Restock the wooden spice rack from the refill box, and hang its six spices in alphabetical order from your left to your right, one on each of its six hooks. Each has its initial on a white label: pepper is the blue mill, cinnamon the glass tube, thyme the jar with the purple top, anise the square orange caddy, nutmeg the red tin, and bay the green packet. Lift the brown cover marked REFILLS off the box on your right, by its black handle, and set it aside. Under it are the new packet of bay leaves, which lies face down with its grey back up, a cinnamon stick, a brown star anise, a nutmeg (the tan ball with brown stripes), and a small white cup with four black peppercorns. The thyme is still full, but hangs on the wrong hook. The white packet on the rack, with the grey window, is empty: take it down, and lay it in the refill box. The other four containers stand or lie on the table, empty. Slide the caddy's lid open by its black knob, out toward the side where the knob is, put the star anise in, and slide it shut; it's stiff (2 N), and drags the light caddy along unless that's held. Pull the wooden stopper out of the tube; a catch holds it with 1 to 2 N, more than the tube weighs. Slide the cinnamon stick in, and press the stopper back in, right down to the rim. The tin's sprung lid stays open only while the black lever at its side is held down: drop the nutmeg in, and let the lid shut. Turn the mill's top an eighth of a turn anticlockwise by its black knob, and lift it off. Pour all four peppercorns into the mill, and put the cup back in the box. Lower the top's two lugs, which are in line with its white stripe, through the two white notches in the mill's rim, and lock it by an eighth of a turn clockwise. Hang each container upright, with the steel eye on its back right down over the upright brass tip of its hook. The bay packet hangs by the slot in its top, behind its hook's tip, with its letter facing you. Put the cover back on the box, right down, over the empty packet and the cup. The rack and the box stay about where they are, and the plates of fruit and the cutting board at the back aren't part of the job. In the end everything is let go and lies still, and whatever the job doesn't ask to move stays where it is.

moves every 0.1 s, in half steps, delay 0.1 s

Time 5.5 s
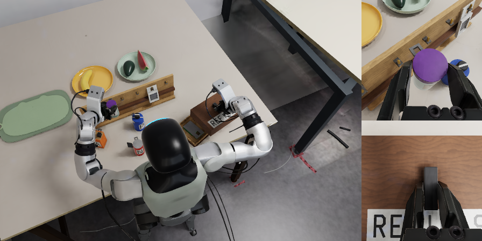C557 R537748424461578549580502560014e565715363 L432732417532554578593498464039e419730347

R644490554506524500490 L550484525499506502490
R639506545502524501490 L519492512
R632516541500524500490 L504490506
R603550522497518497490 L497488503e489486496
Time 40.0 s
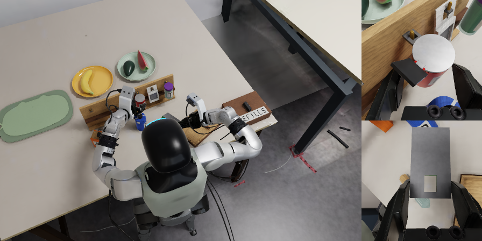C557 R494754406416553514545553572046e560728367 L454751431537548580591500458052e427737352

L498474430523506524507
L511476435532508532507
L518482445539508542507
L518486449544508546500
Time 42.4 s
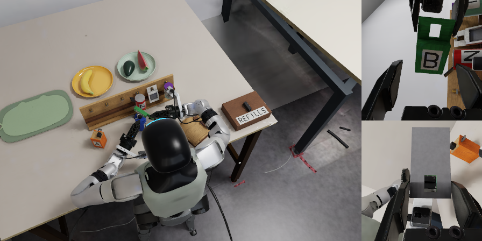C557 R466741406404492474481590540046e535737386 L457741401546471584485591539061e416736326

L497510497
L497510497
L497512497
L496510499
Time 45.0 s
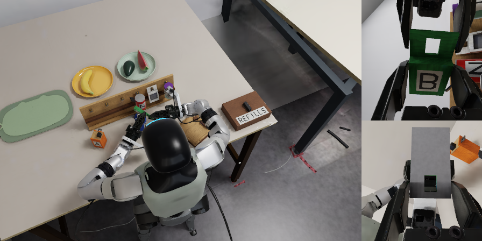C557 R466741406404492474482590540046e535737386 L462739410545472585483590539045e419739334

R499500497500500500515
R501498498500500500512
R501502507
R503504508
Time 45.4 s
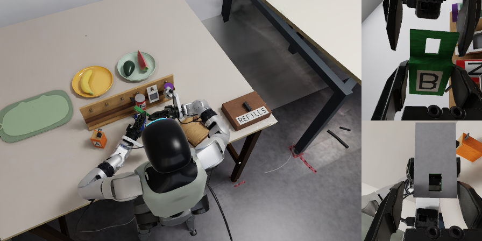C557 R465741405404491473480590539059e535737386 L462740411545472585483591539045e419739334

R504502506
R502502505
R519502507
R532504511
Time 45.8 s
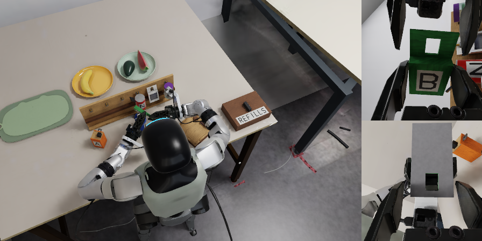C557 R466741405404491474481590539059e535737385 L462739411545471585483590539045e419739334

R546508519505506498500
R550514525509512493500
R537516530520522489500 L496500499496498494490
R519512533529530486500 L492502499494496489490
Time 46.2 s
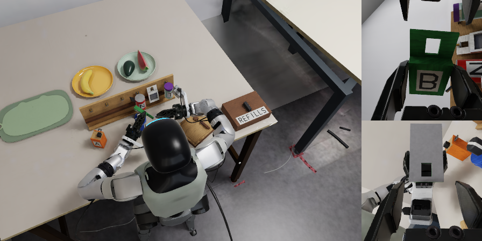C557 R474743409402495479486589543059e540736384 L462739411545471585483590539045e419739334

R501510535535538484500 L481500499486494471490
R496504537538542485500 L472500500482490458490
R491502539541542484500 L466498499479488446490
R489502539541542484500 L464498498478488443490
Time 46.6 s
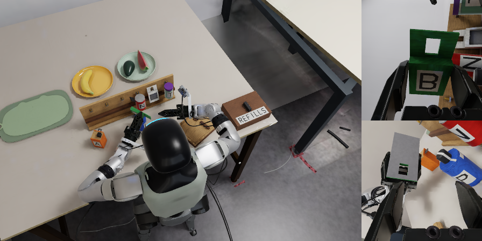C557 R475747415400508502508580560059e544738379 L458740410535472589498595531045e420741331

R489504539542544482500 L464496498477488439490
R492508540542546480500 L464496498475488438490
R492506540542546480500 L464498498475488438490
R492506540542546480500 L464498498475488438490
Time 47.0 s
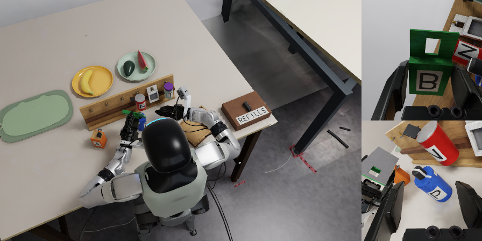C557 R473749421406516531534562571059e544743373 L451740410518476596529594518045e421742327

R493508538541544478500 L466500499477488439490
R492512536541544478500 L468502500477488439490
R493514534541544478500 L467504502477486439490
R491514533541544478500 L465506501476484441490
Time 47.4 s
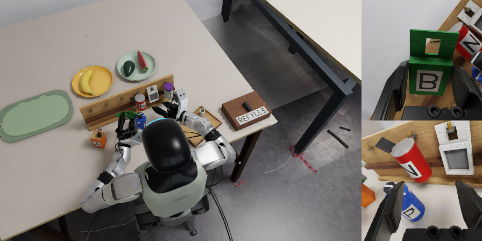C557 R472751429421516559560540569059e540748369 L444741410502487599560579510045e422744324

R492512531542544476500 L466508504478482442490
R494514532540544475500 L466510504478482442490
R493512527538540476496 L467514508478480442490
R490510524535536477500 L467518508478478443490e537530521
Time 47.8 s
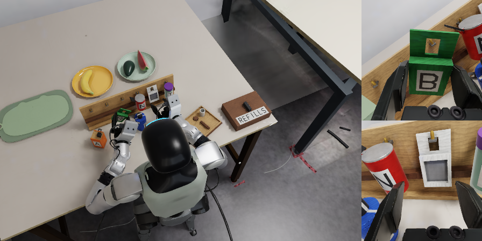C557 R472753435440510579579519558059e533752367 L438742410489499599581558509045e425747324

R492508514526524483500 L467522513479474446490e544530535
R491506505518514488500 L465522516482472449490
R493502497511504494500 L466528521481468451490
R490498494506500496500 L464536524479466451490
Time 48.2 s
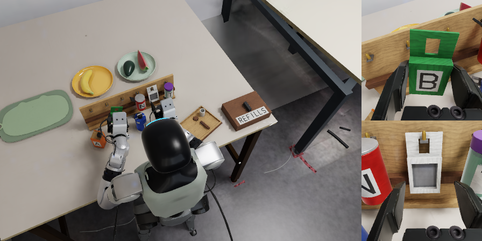C557 R472755439456502590590503544056e527754367 L431744413473519595594525522045e433752331

R489496491 L469536522479468455490
R489496491 L472536521482470460490
R487496490 L485526516485482472490
R490496494 L496518511490490483490
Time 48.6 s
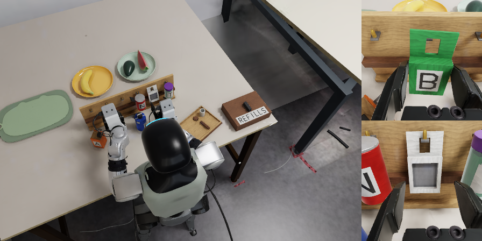C557 R471755439457501590590501543056e526754367 L424749417461536585591503540045e441753341

R493498497 L506508507496498494490
R496498499 L515502506
L517496507500506500490
L517496507502506501490
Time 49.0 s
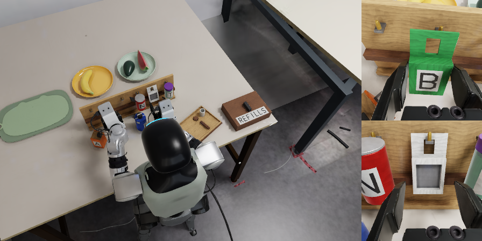C557 R470755438456501590590500544056e526754367 L422751417459541581589500545045e443753344

L519496507502506501490
L519494507502506501490
L517498507500506500490
L511498504
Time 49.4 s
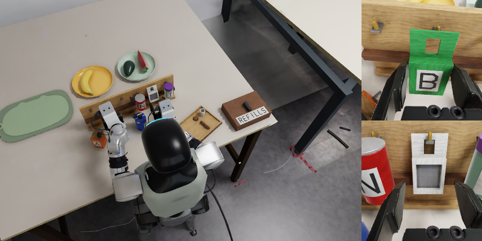C557 R470755438456501590590500544056e526754367 L423751418460541582590500544045e443753344

L507498503
L504498501
hold
hold
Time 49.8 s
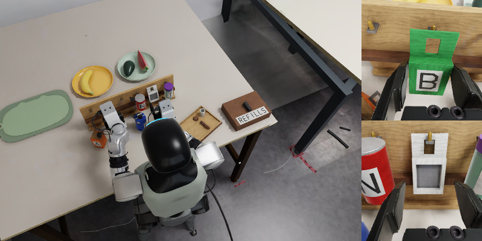C557 R470755438456501590590500544056e526754367 L424751418461541582590500543045e443753344

hold
R490498520502502501500 L494498510
R482496538504502501500 L489496521
R483500547 L483500526
R489506543 L480504522
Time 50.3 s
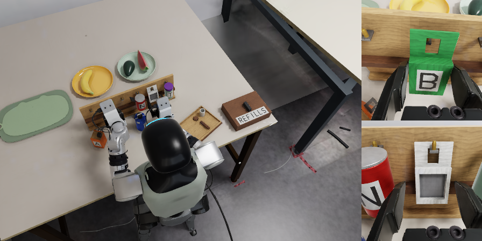C557 R468753441456499590590501544056e523753369 L424750420462541583591500542045e442752345

R498508527 L485506511
R501508513 L488504504
R502504505500502500460 L487510501503498503490
R503500503502502501460 L486516503506498507490
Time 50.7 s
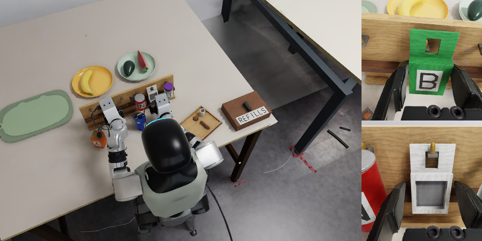C557 R466754446457499590590500543051e520751373 L423750423463541583591498541045e442751347

R503498503502500501460 L488522504508498507490
R501498503502500501460 L488528502506498507490
R501498503499500502460 L490526498
R502500501 L491524494
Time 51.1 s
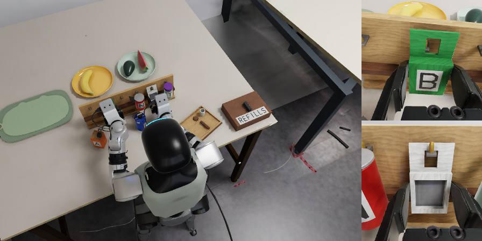C557 R466754446457499590590500543045e519751373 L422750424462533586591498541045e441752345

R500486500 L490522494493498501490
R500472500 L490522494493498501490
R500476500 L490520494493496501490
R500484500 L492520493493496501490
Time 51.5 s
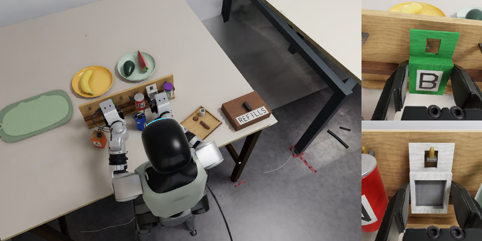C557 R466753446456500590590500544045e520751373 L422751425462532587591498541045e441752344

R508496486 L490520492493496501490
R516498470 L492520493494498500490
R530492443497498497490 L493514495
R538484427492496493490 L493510497
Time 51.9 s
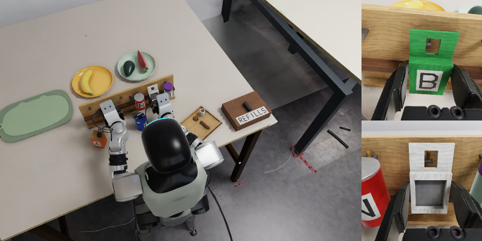C557 R468751444457499590590501543045e522752371 L422752424462533586591499541045e441752344

R546478430480488481490 L493506497
R548480440467480474490 L494504498
R553494448456476465490 L494502498
R558508448450476463490 L494502498
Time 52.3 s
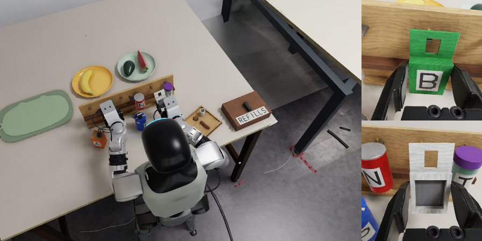C557 R478748432452516586587496549045e535751367 L422753424461534586591499541045e441752344

R561520449449476460490 L496502499
R566526449449476460490 L496502499
R569534448448476457490 L496502499
R569536446447474459490
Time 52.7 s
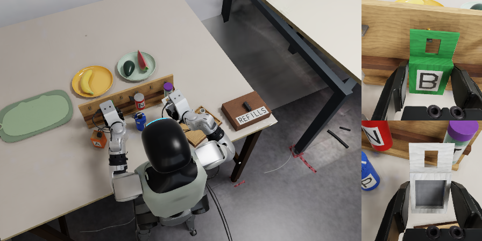C557 R487749425448546573579493561045e540746373 L422753424462534586591499541045e441752344

R571548447447474459490e561426525 L497502497
R571554447447476461490e563420515 L497502497
R564572448446478463490
R560586449445478465490 L497494501
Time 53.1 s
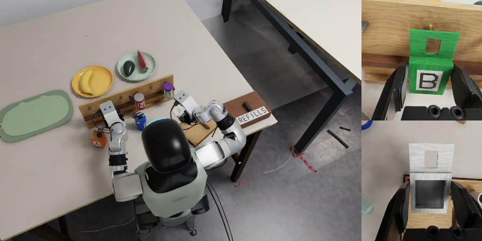C557 R500757416457579544566494575045e549734378 L422754424462535585591499541045e441752343

R557584467463486470490 L497494501
R546574482477494478490 L499496502
R525558493489500489490 L500496500
R516544502496502494490e516480493 L500496500
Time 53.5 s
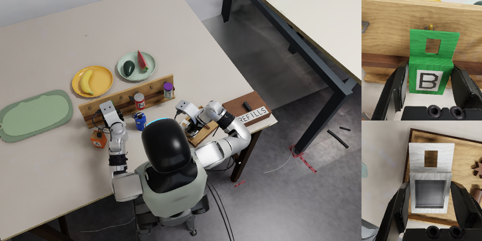C557 R507771409466592521557502582045e552730378 L422754424462535585591499541045e441752343

R511526504e512480496 L500496500
R509512504 L500496500
R502504501
R504504500
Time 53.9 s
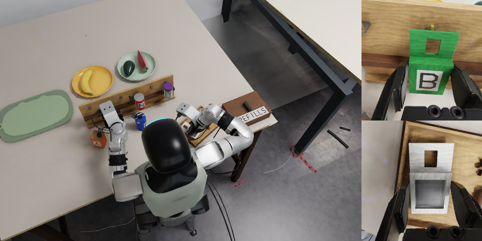C557 R508775410468592521557501582045e554727377 L421754424461535585591499542045e441752343

R506502500 L502496501
R506502500 L504496501
R506502500 L502498501
R506502500
